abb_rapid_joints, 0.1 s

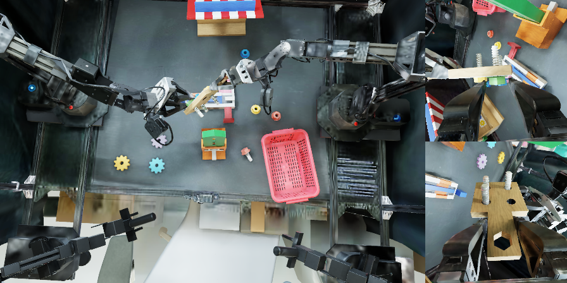R joints -13 -10 30 -119 -33 -5, -4 -13 238, -31 78 -55, -49 36 79, 38. L joints -19 -17 40 53 28 5, -45 68 206, 12 -79 -60, -40 52 -76, 34. Camera -311 -21 1048, 18 1 -98, 6 -100 0
T_ROB_R: MoveAbsJ [-12.8,-9.7,29.7,-119.2,-32.7,-4.5], vmax, fine, tool0;
T_ROB_R: g_MoveTo 37.7;
T_ROB_L: MoveAbsJ [-19.0,-17.5,40.2,52.5,28.1,4.7], vmax, fine, tool0;
T_ROB_L: g_MoveTo 34.4;

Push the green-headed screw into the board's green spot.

T_ROB_R: g_MoveTo 20.2;
T_ROB_L: MoveAbsJ [-19.3,-18.0,40.3,52.1,28.6,5.0], vmax, fine, tool0;
T_ROB_L: g_MoveTo 35.1;
